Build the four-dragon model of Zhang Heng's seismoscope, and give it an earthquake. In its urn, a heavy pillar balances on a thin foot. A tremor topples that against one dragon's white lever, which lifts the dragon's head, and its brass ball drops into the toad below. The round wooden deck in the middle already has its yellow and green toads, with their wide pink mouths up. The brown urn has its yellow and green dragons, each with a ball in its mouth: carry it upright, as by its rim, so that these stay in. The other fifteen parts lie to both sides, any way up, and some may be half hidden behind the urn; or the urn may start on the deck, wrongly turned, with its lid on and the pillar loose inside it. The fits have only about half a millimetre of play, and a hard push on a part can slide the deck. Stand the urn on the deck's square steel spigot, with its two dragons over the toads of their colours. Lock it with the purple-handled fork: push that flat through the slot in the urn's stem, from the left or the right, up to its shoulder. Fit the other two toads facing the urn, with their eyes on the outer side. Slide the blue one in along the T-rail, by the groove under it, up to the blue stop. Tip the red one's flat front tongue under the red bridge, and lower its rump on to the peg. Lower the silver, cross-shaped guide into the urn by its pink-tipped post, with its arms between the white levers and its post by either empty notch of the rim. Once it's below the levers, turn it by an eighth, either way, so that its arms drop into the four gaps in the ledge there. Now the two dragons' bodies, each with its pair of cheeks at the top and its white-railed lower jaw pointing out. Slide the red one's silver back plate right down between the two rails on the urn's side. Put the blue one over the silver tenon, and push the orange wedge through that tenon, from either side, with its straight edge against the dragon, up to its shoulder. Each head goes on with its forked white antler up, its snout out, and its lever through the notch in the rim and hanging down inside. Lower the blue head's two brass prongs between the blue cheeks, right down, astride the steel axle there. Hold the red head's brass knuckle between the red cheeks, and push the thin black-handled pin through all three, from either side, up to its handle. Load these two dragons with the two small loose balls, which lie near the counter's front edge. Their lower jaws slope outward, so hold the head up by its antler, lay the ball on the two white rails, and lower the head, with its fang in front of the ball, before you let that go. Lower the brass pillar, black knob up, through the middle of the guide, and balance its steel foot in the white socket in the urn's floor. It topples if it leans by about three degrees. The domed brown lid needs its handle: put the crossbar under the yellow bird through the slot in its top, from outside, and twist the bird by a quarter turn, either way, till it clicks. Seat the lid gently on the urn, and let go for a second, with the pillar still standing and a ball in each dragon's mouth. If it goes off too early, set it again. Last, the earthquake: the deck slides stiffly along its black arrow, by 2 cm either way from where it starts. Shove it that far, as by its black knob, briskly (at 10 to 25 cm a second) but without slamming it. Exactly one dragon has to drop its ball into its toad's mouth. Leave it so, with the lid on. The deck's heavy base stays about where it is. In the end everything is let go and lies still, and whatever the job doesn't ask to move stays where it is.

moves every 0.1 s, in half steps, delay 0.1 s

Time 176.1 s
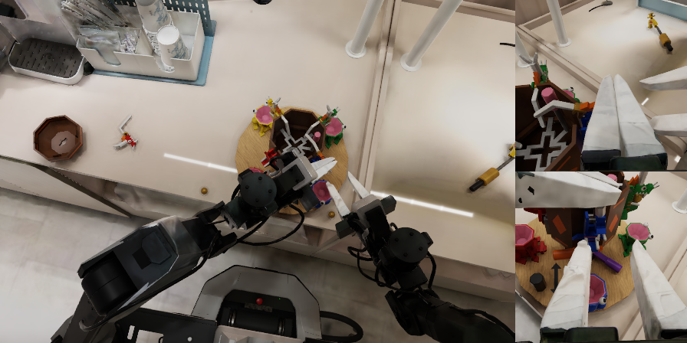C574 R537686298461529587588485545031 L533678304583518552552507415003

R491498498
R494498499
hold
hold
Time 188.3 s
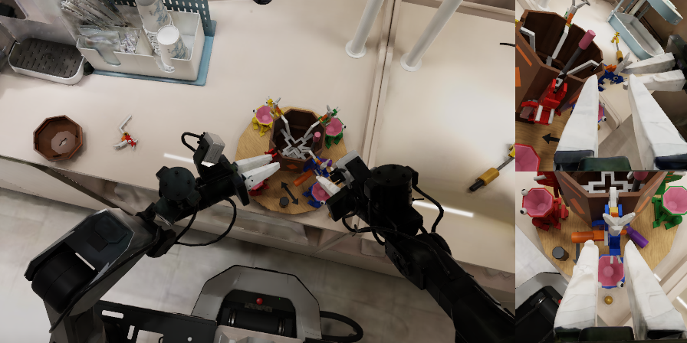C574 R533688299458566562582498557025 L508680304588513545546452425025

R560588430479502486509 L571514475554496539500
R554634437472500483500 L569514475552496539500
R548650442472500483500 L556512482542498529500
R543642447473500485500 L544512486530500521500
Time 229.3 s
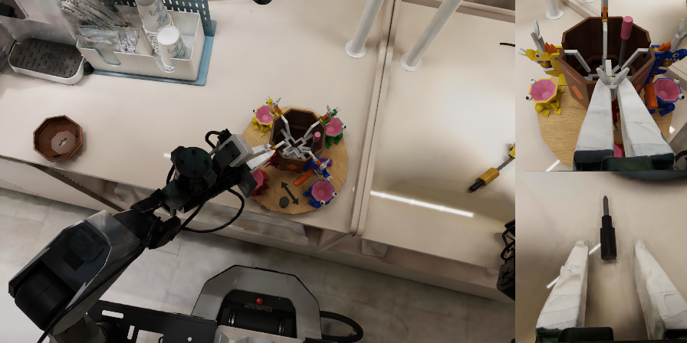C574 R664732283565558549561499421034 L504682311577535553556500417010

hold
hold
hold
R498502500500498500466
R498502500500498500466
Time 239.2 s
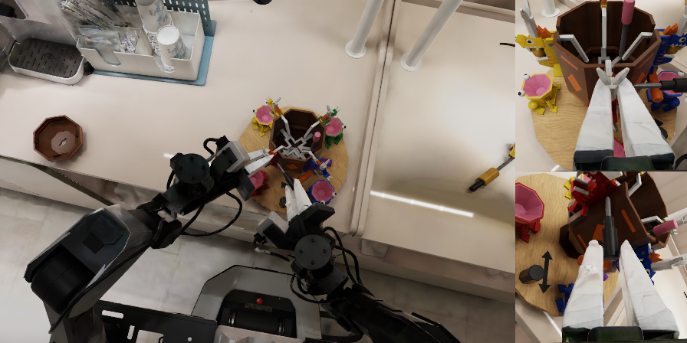C574 R515692297482535592557427539012 L503688311579531552555500416010

R504500501
R504500501
R504500501
R502502502
R502502502
R501502506502498500490
R502504510504496501490
R498504513
R496506511
R493504507
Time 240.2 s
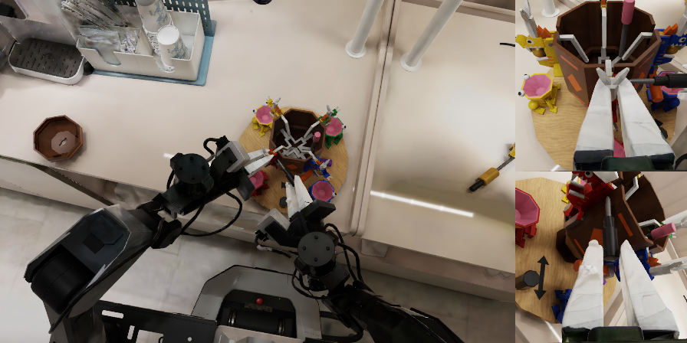C574 R515692299481533592557427538012 L503688311579531552555500416010

R497498505
hold
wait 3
R501498496502498500490
R502498491
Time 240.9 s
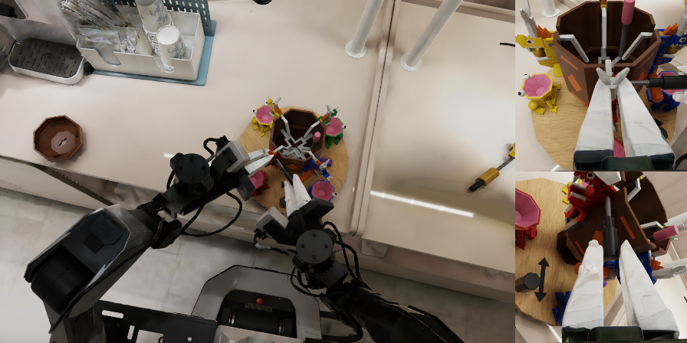C574 R515692299480533592557427538012 L503688311579531552555500416010

R503500495
R500504500
R498500502
R496500503
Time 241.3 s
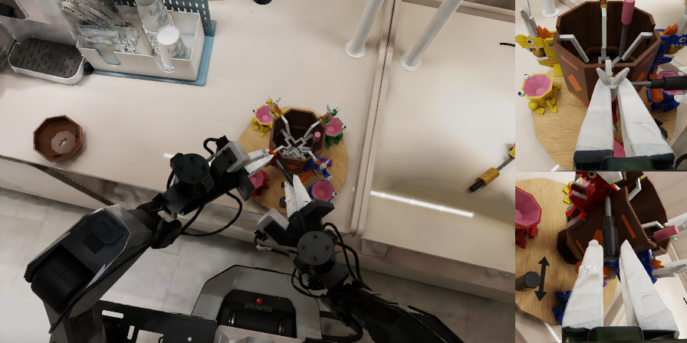C574 R515692299480533592556427538012 L503688311579531552555500416010

R496498503
hold
hold
hold
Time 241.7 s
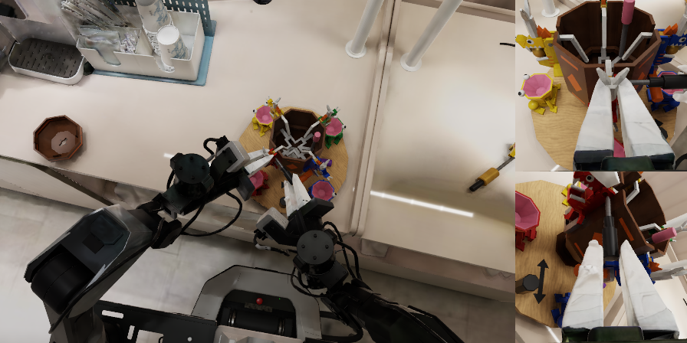C574 R515692299480532592557427538012 L503688311579531552555500416010

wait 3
R497500505
R494500509
R494500509
R494500511500498502490
R494500511
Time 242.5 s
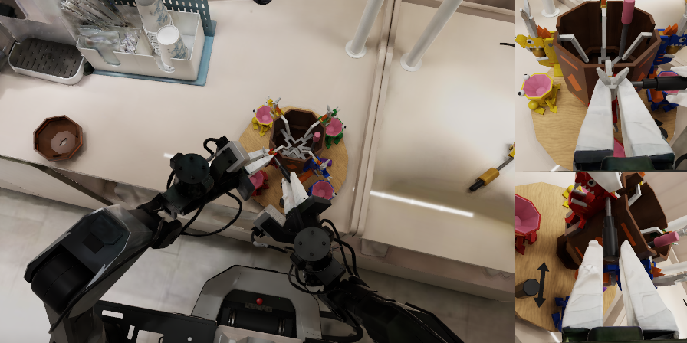C574 R513692301479533592556427539012 L503688311579531552555500416010

R496500511
R499500504
hold
hold
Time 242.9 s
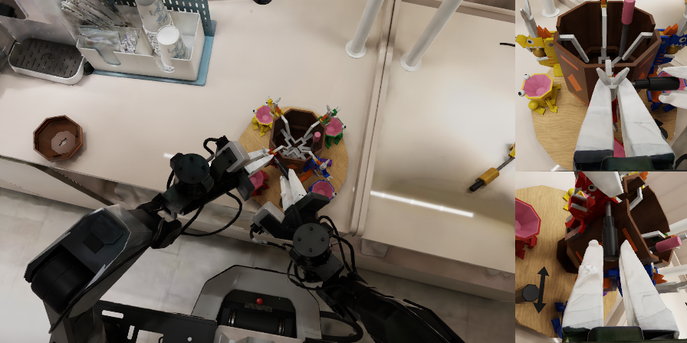C574 R513692302479533592557427539012 L503688311579531552555500416010

hold
R497500505
R494500509
R490500514
R490498514
R490500512
R492498512
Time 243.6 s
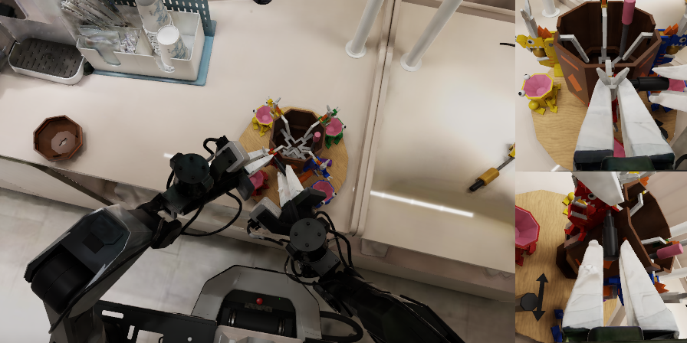C574 R511692305479532592557427538012 L503688311579531552555500416010

R493498507
R497498505
hold
hold
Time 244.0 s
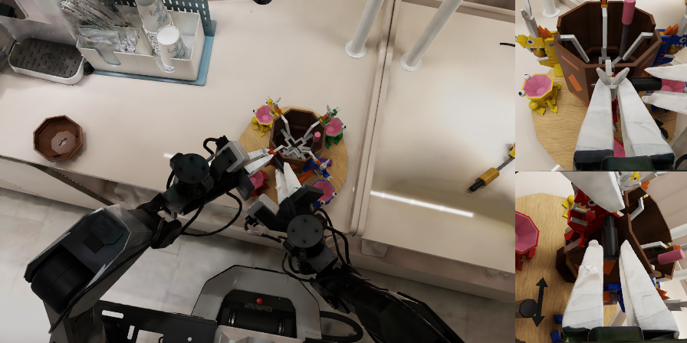C574 R511692305479532592557427539012 L503688311579531552555500416010

hold
R500500500500500500514
R500500500500500500511
R500500500500500500509
hold
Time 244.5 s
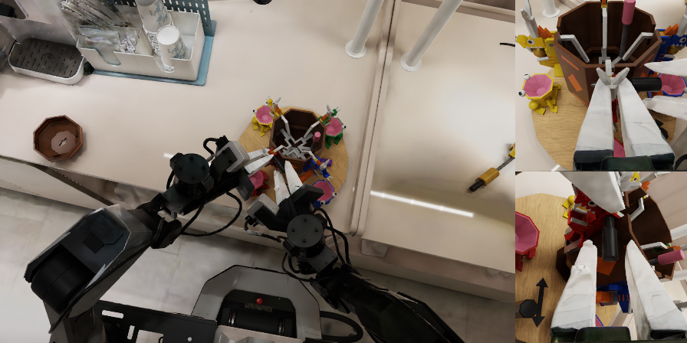C574 R510692305479532592557427539022 L503688311579531552555500416010

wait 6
L500498500500500500514
L500500500500500500511
L500500500500500500508
hold
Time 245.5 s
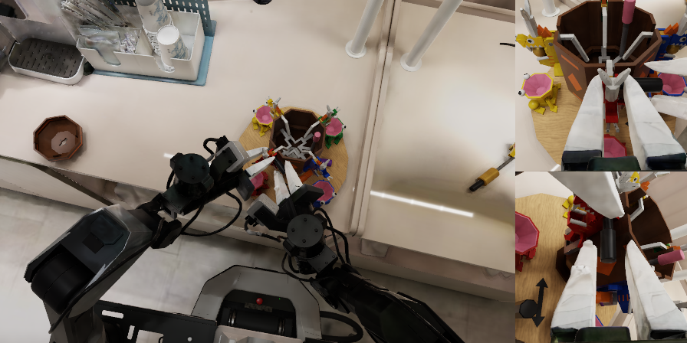C574 R510692305479532592557427539022 L503688311579531552555500416020

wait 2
R504490475 L479488488
R507482450 L458478473
R500472453488494510500 L427482458493490505514
R482466467475488521500 L410494451486480513514
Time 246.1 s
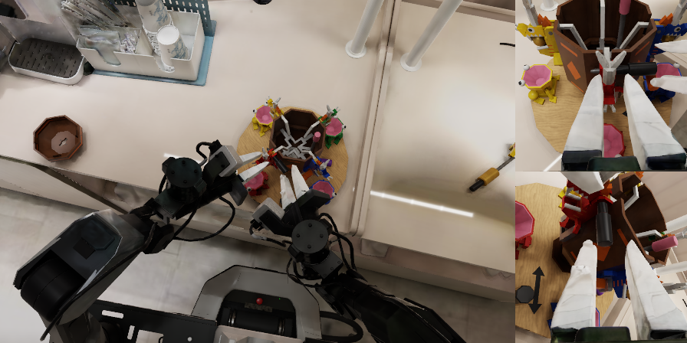C574 R514691301479536591558430541022 L497687307578534553556499417025

R472458491462494537511 L400546455474472523508
R467452510452504551511 L400586465467468530500
R481446520451512552506 L400616474458468538500
R491444520450516548500 L402620475457468540500
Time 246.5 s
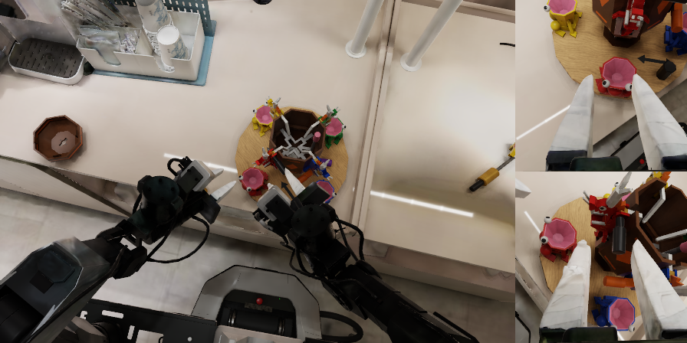C574 R508686300465555576574468558032 L477701299557560556573495431033

R491450520459514534500 L414602483462470537500
R491454526470512524500 L426594483464474535500
R491480516484506511500 L459570497476482523500
R498492509 L488550512490492510500
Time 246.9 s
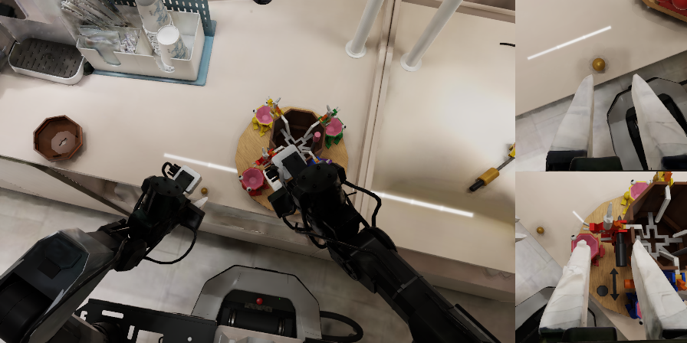C574 R506678303459564565583495556032 L463720296531582547584499446033

L500526512
L499510506
L499498506
L501496506
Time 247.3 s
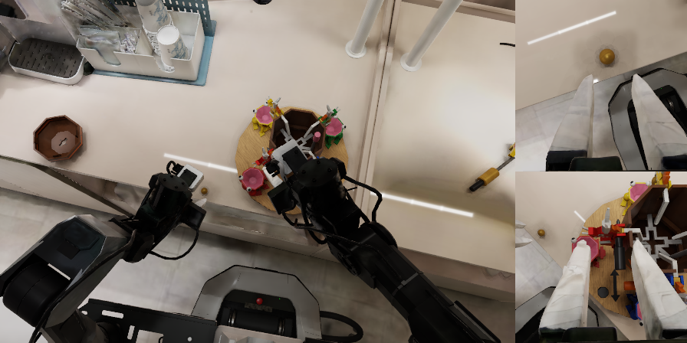C574 R506678303460564565583495556032 L463724297529584545585499447033

L501494504
L501494504
L501496504
L500498502
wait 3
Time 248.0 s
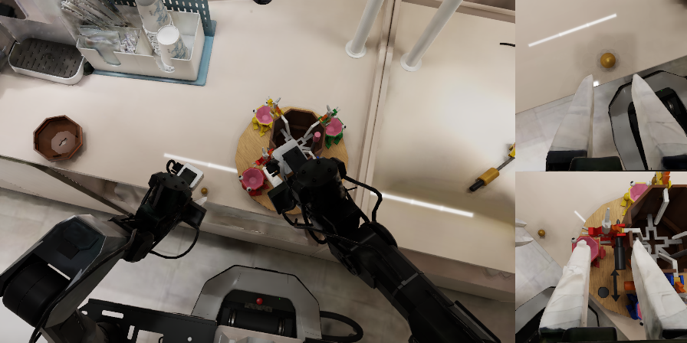C574 R506678303460564565583495556032 L463723298530584546585499447033

hold
L506518511
L514536522
L514544520
L510538512
L508528513
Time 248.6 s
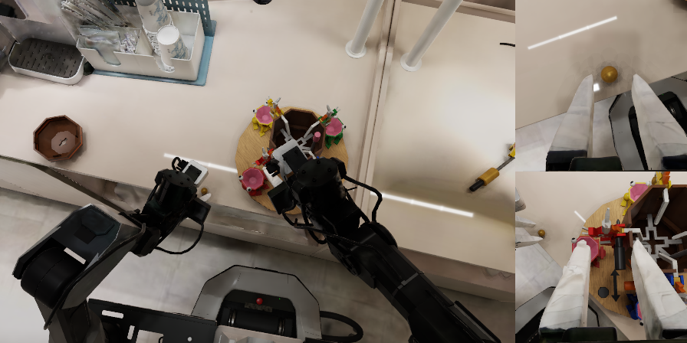C574 R506678303460564565583495556032 L465729301530583547585499447033

L511526514
L505520507
L502512502
L502504500
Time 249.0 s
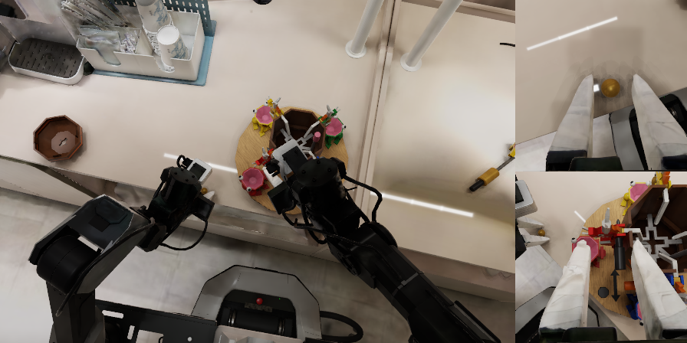C574 R506678303460564565583495556032 L466732303530583547585499447033

hold
L500504498
L500504498
L500504500
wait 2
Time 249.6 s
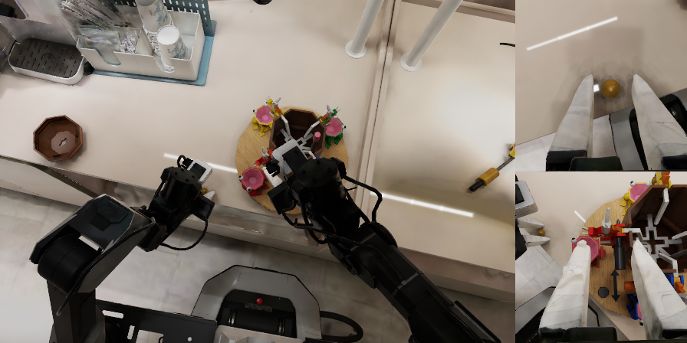C574 R506678303460564565583495556032 L466732303529583547585499447033

hold
hold
L500500500500500500467
L500500500500500500467
L500500500500500500480
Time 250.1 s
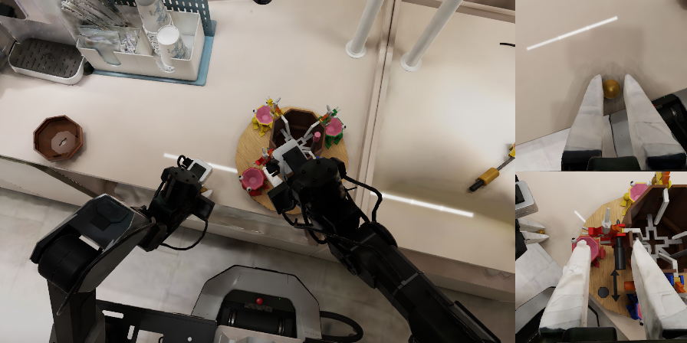C574 R506678303460564565583495556032 L466732303529583547585499447015

L500500500500500500486
L500500500500500500486
L500500500500500500486
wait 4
L500480500
L500462500
L515446503509506492490
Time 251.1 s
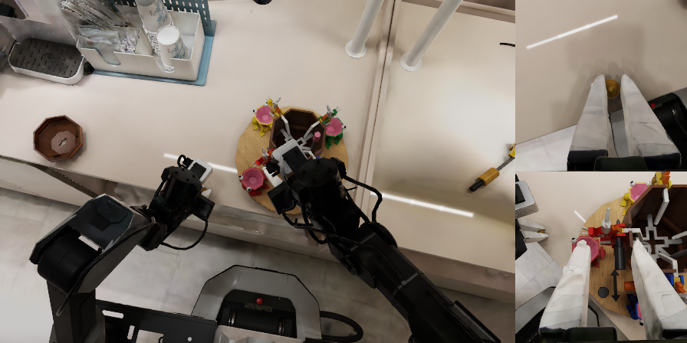C574 R506678303460564565583495556032 L466730302529584546585499447015

L532440506516512485490
L560428505529526470490
L582414505541536458490
L587402500547538455490
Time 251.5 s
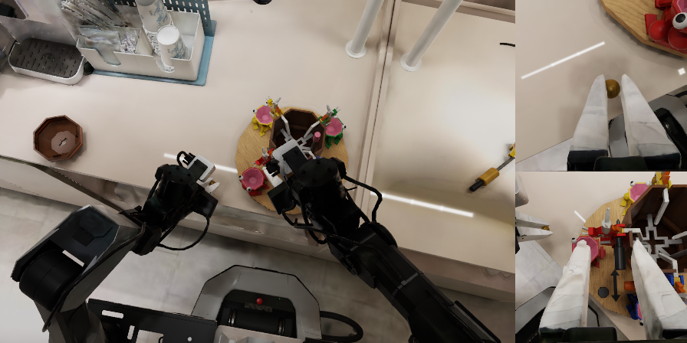C574 R506678303460564565583495556032 L477716305552567554575495434015

L584400495545536457490
L570412491537530467490
L555426490530526474490
L543460500516514485490
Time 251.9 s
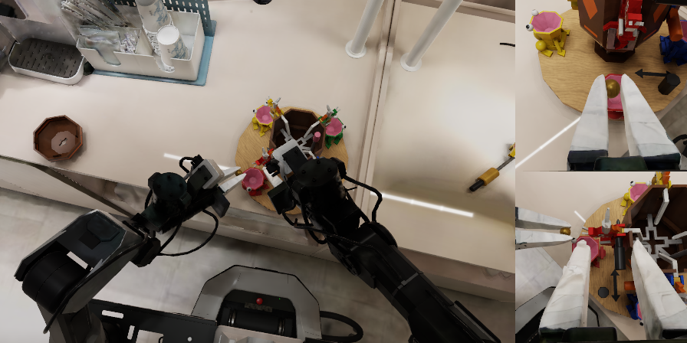C574 R506678303460564565583495556032 L491697305577536553558498418015

L537484514507504493490
L524498510
L511498502
hold
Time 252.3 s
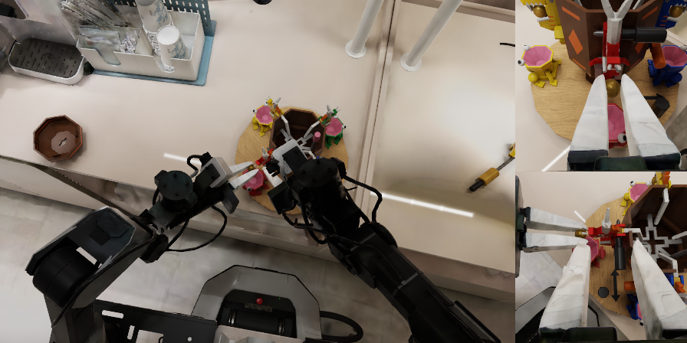C574 R506678303460564565583495556032 L496695306579531553556499417015

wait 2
R490510512
R481520520502502500500
R479526520
R484522515
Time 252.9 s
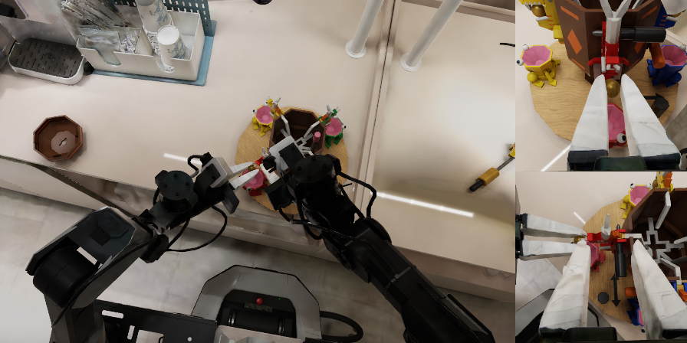C574 R505681306461565566583495555032 L496696306579531553556499417015

R486512513
R488508512
R490508512
R492508512
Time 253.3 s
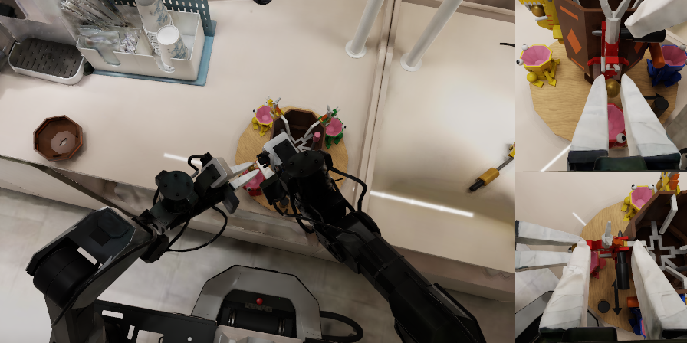C574 R503684308461564566583495555032 L496696306579532553556499417015

R494508511
R494508511
R495504507
R497500505
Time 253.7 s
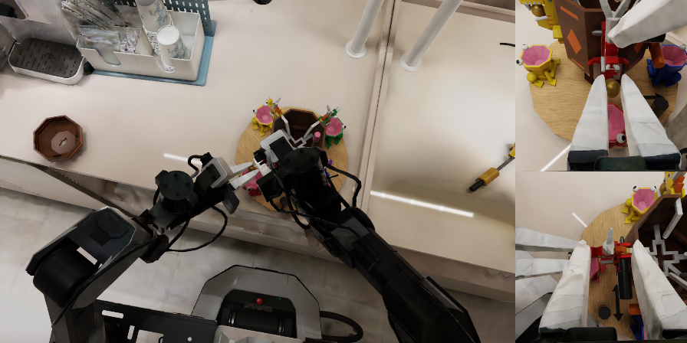C574 R502686310461564566583495555032 L496696306579532553556499417015

hold
hold
hold
hold
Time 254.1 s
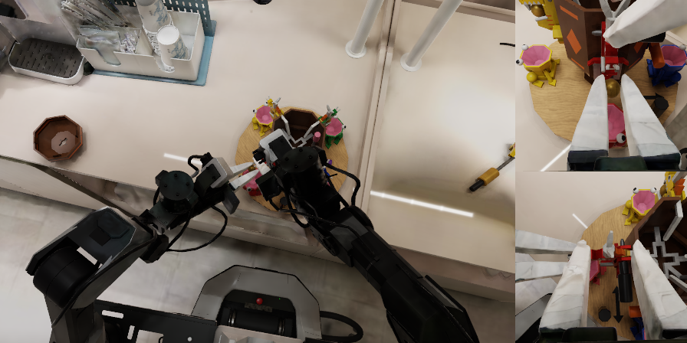C574 R502685310461564566583495555032 L496696306579532553556499417015

R500500500502500500469
R500500500502500500469
R500500498500500500481
R502502498500500498493
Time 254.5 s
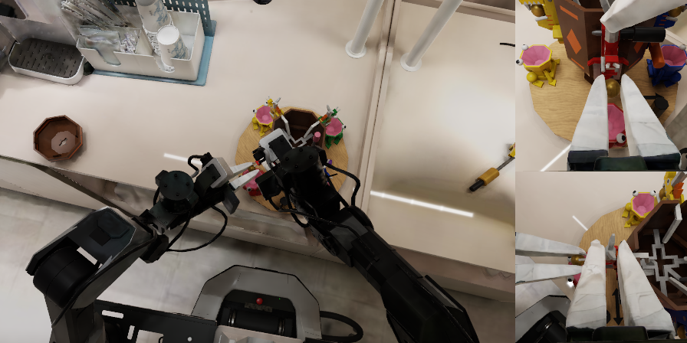C574 R501685311460563566583495555009 L496696306579532553556499417015

R502500498500500500493
R502500500500500500493
R502504500
R500504498
hold
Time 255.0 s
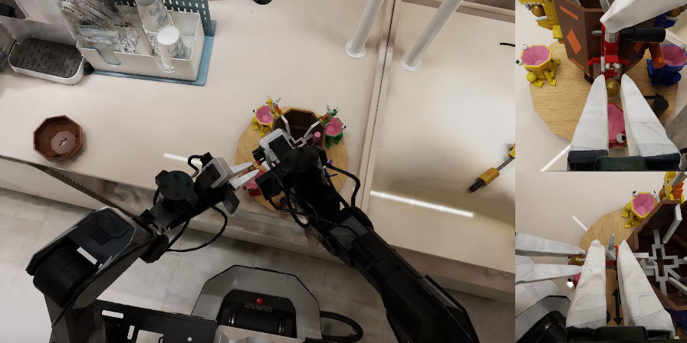C574 R501685311460563567583495555009 L496696306579532553556499417015

hold
R502500502492498510493
R505498505485496519493
R508496509482496524493
R510498508482500524493
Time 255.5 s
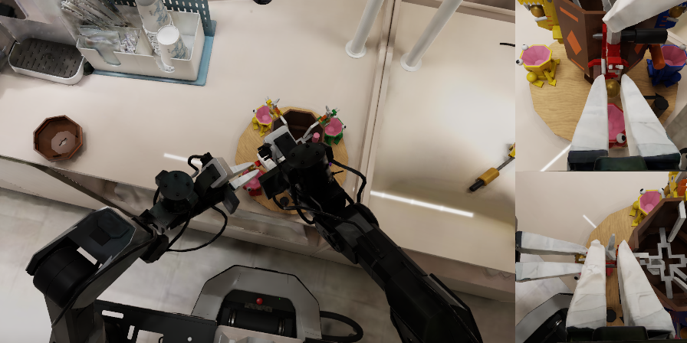C574 R502684310452564561582507557009 L496696306579532553556499417015

R510498510484502523493
R510498508484500525493
R508498509484500523493
R508496509486500523493
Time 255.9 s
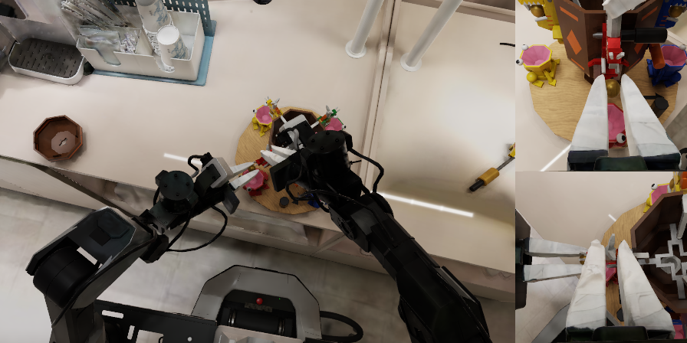C574 R503684312443562554580526555009 L496696306579532553556499417015

R503500508490500514493
R503500506497500507493
hold
hold
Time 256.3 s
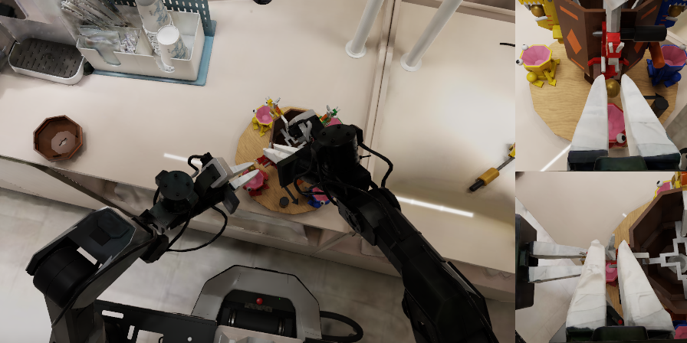C574 R504684312439560552578532554009 L496696306579532553556499417015

hold
L511500504
L520500509
L518498507
L514502508498498500490
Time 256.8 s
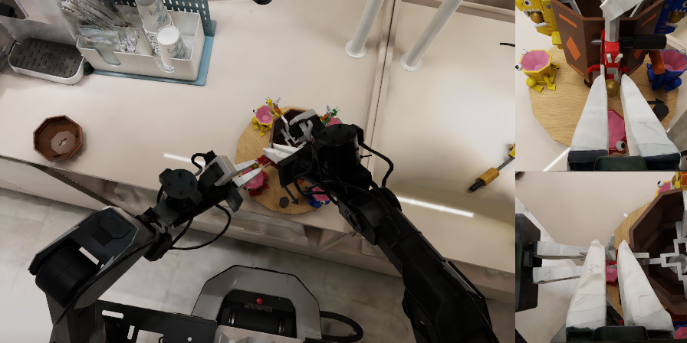C574 R504684312439560551578533554009 L498695307579531553556499417015

L514502508
L515502505
L513504506
L512502508
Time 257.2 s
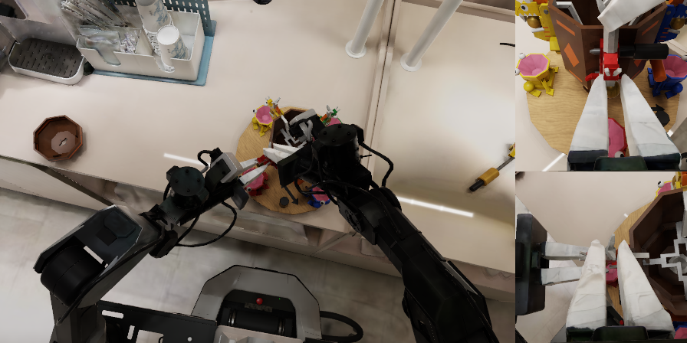C574 R504684312439560551578533554009 L501695309578531554557499418015

L512504508
L512504508
L507504505
L502502502
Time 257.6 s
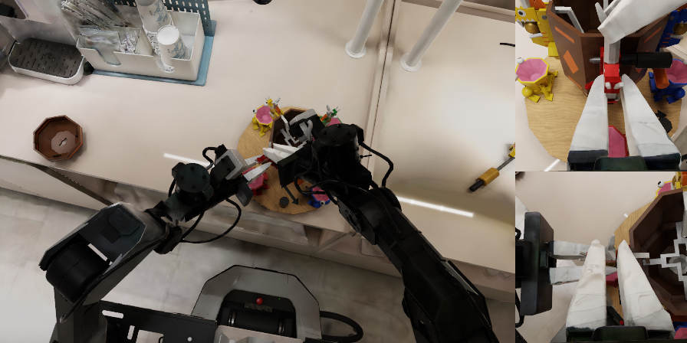C574 R504684312439560551578533554009 L503695310578531554557499418015

hold
hold
hold
R493500497506498489493
R489502494512498477493
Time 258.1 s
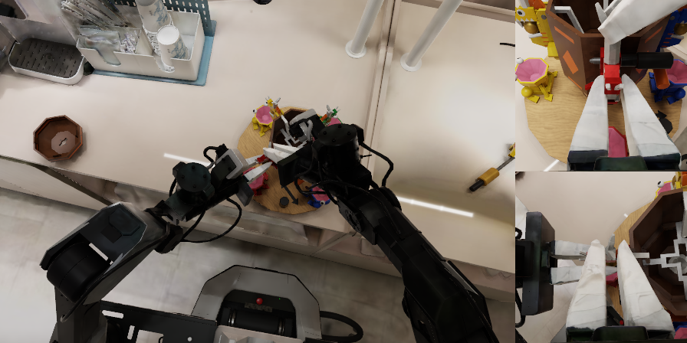C574 R504684313440560552578531554009 L503695310578532554557499418015

R489502494509498482493
R488504492513500481493
R488502492516498477493
R488502490519500472493
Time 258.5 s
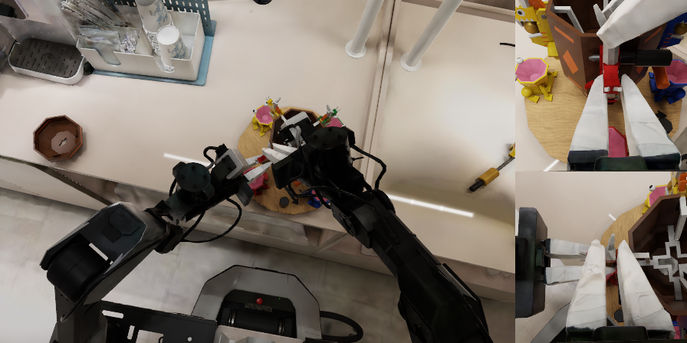C574 R503684312448563557581516557009 L503695310578532554557499418015

R488502492519500472493
R490504490519500472493
R490504490518500474493
R493502493511500484493
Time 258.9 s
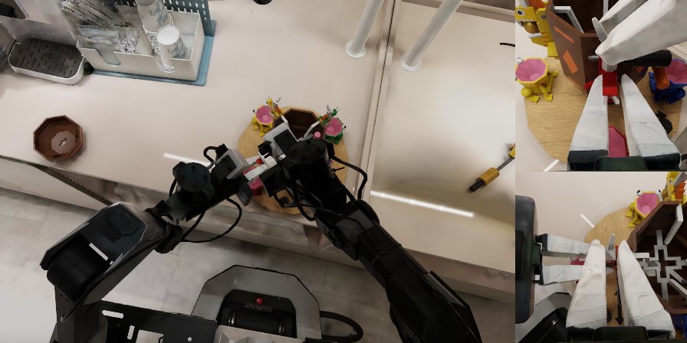C574 R501684311458564565582495557009 L503695310578532554557499418015

R495502495505500493493
R497500496
R497500496
R497502494
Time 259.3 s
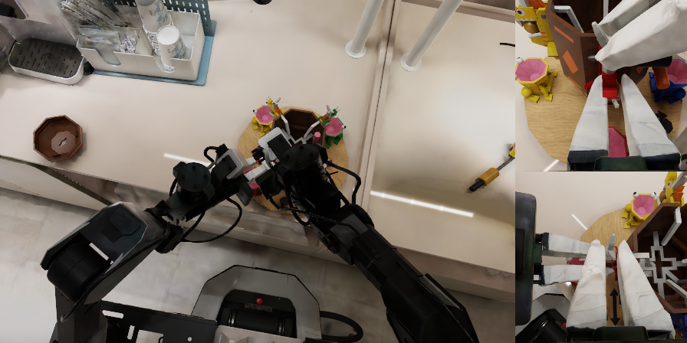C574 R501684311460564566582493557009 L503695310578532554557499418015

R497500494
R497500496
hold
hold
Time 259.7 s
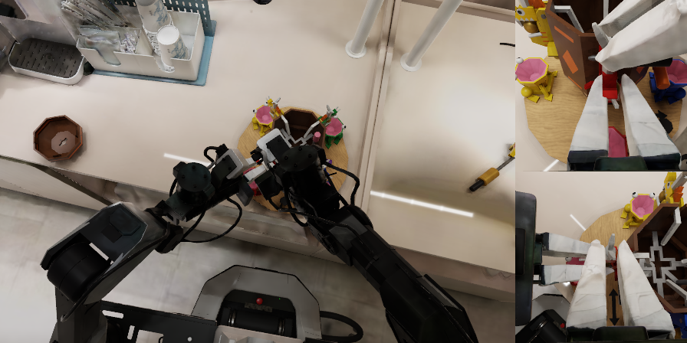C574 R501684311460563566582492557009 L503695310578532554557499418015

hold
L500500500500500500514
L500500500500500500512
L500500500500500500509
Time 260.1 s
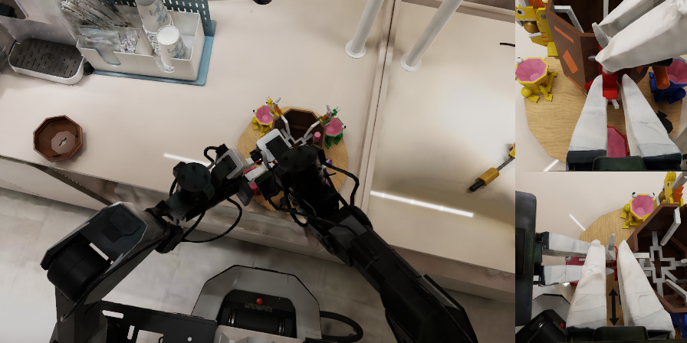C574 R501684311461563567582491557009 L503695310578532554557499418025

hold
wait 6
R500500498500500500514
R500500500500500500511
R500500500500500500508
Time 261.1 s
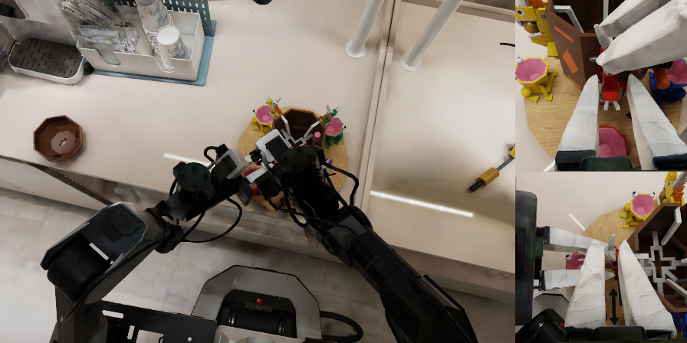C574 R501685311461564566582491557018 L503695310578532554557499418025

hold
hold
hold
R509480482 L479490486
R518460466 L458480469
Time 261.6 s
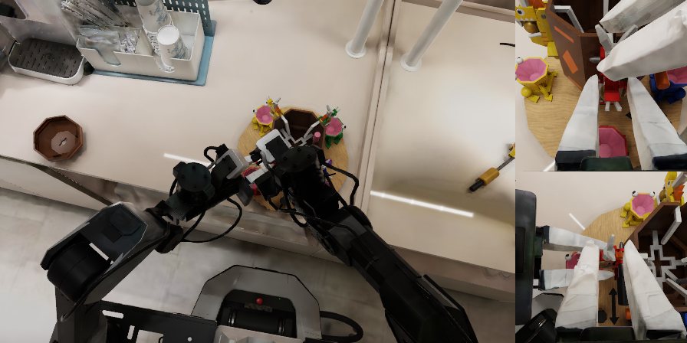C574 R502685310461564566582491557018 L502696309578533553557498418025

R547442467503500483500 L428472460497490505514
R569434477506498464500 L410470462491478508514
R597446517502498447518 L379468471484466513508
R619452551501498439518 L356464482482460515500
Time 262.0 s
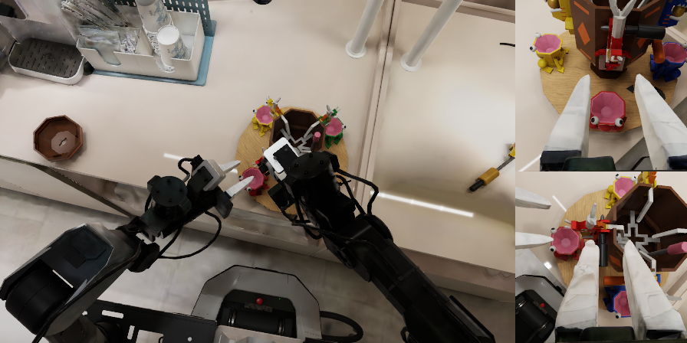C574 R512675304475571565574471560025 L485692302569541560567496426039

R638480578500498443511 L344456492484454515500
R649512582497498448500 L345456496484454513500
R654536563490494447500 L349458495484454513500
R654548543486490446500 L351456499488454514500
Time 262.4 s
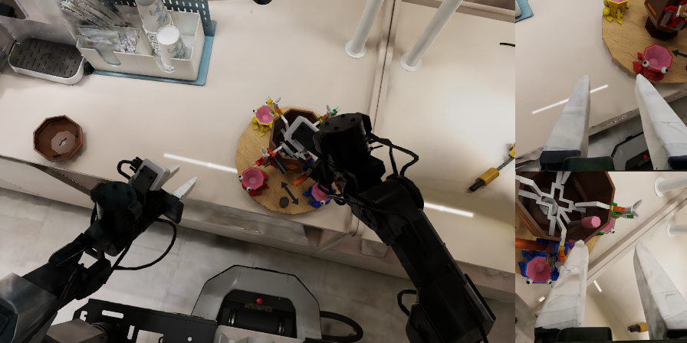C574 R536675317500577564551445566035 L455686300543556571587497450039

R653556513482482448500 L382464497492464512500
R653564492480478449500 L408472498493472507500
R652576474477476449500 L451484499497484505500
R649576469477476453500 L482492501500494502500
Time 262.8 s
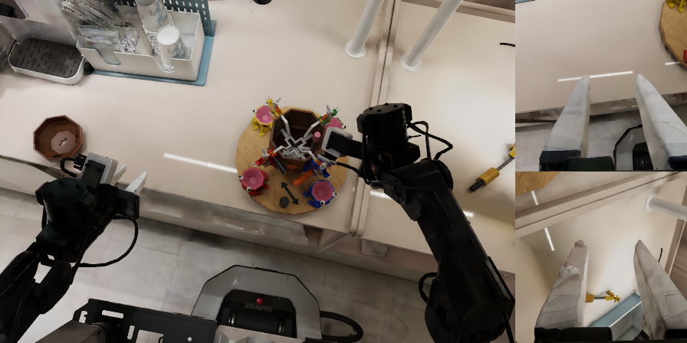C574 R562687317518581556513441580035 L437681300525562574595499469039

R648580463476476456500 L498496500
R649580460474476458500
R647580457472476458500
R646576453470474457500
